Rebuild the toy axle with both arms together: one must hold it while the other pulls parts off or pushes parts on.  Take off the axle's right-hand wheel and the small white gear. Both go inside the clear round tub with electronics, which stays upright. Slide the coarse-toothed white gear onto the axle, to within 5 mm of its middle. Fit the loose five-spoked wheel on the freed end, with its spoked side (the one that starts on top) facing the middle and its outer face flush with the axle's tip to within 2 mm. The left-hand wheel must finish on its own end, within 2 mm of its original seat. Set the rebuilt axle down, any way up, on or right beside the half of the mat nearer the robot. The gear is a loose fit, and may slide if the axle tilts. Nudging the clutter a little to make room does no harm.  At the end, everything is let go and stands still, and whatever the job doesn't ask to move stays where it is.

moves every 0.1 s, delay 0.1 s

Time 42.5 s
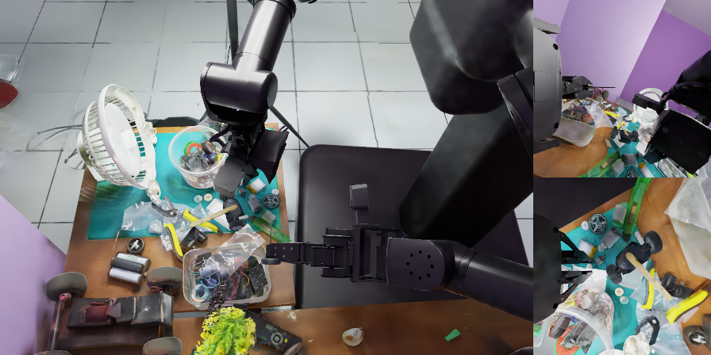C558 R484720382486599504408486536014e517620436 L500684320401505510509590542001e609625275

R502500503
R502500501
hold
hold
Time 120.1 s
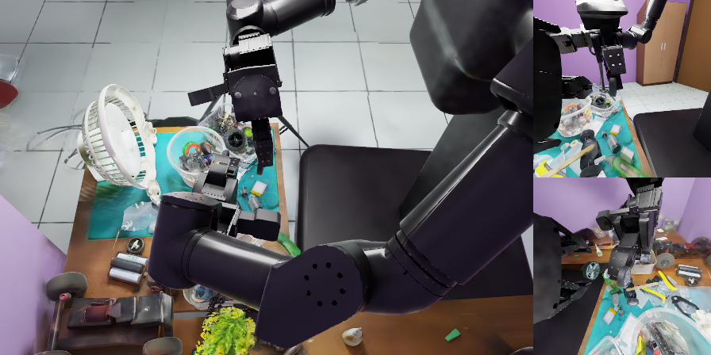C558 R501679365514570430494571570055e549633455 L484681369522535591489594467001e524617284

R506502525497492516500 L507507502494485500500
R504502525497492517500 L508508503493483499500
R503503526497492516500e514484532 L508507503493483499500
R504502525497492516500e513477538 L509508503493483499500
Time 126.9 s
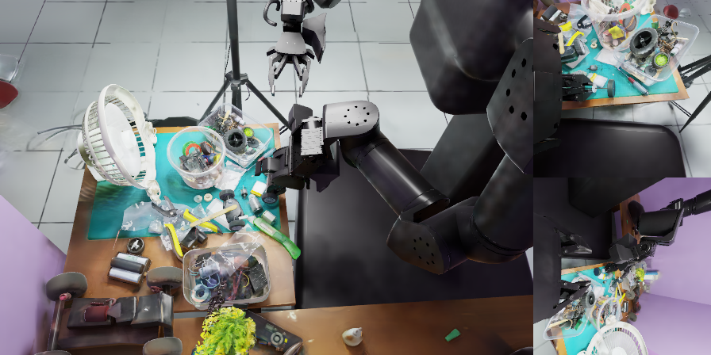C558 R513686418488547412401500513055e577606488 L503717372463593507593537494007e572644310

L512463501500501501523
L516456499500501501523
L510473501501501501516
L502491502
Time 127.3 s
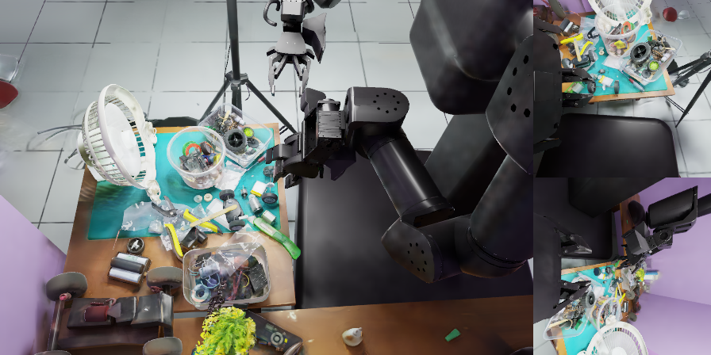C558 R513686418488547412401500513055e577606488 L509704371463593507593537493027e570643305

hold
hold
hold
hold
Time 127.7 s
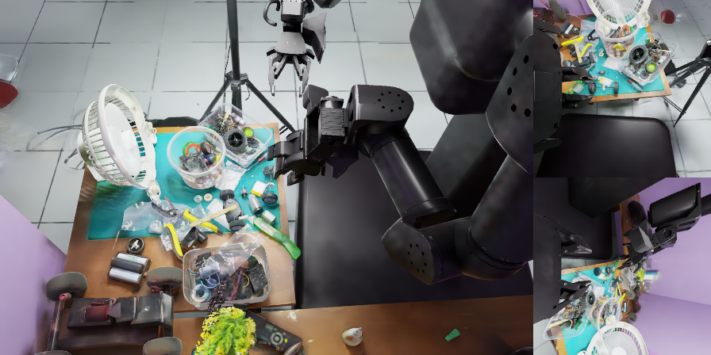C558 R513686418488547412401500513055e577606488 L509703371463593507592538493029e570643304

hold
hold
hold
hold
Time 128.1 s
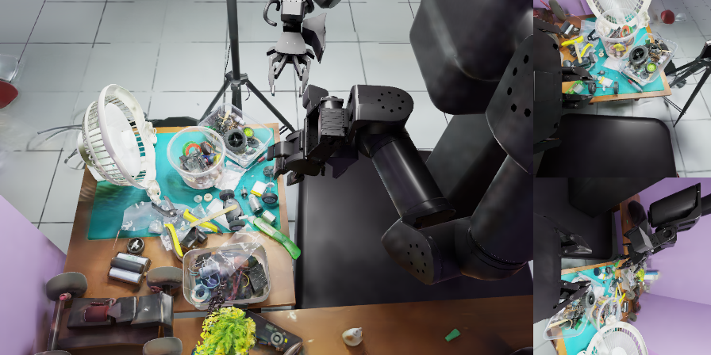C558 R513686418488547412401500513055e577606488 L509703371463593507592538493029e570643304

hold
hold
hold
hold
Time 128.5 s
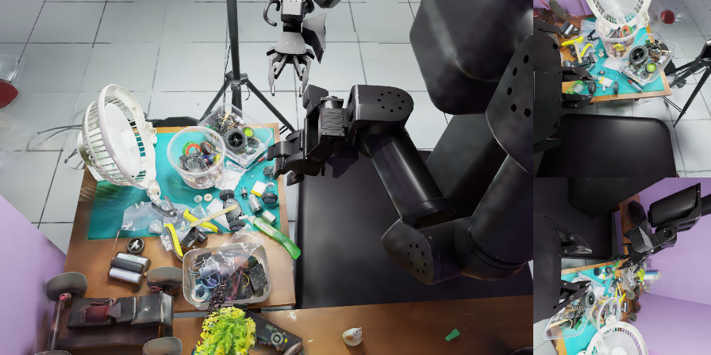C558 R513686418488547412401500513055e577606488 L509703371463593507592538493029e570643304

hold
hold
hold
hold
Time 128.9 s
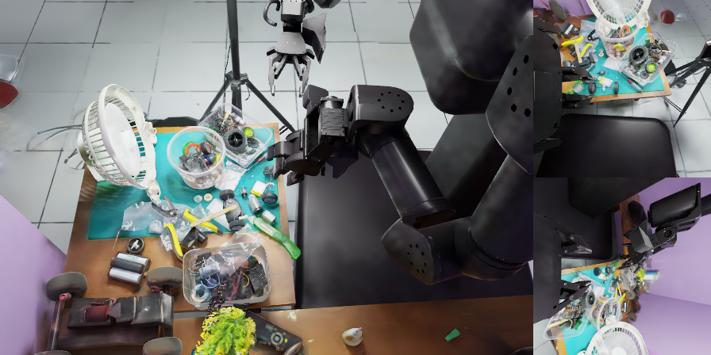C558 R513686418489547412401500513055e577606488 L509703371463593507592538493029e570643304

done
